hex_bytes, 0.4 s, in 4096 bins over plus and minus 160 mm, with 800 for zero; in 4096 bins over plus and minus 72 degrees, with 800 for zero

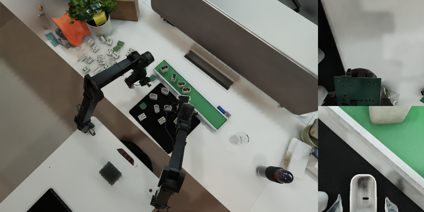R 131 1008 236, 4 82 57, 100 0 -7, 43. L -92 986 399, 10 99 -10, -55 14 82, 38. Camera 1071, 0 97 24, 100 0 0

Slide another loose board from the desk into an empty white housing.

7A17FF90D8047F87FDD318B67236978F8683874B52
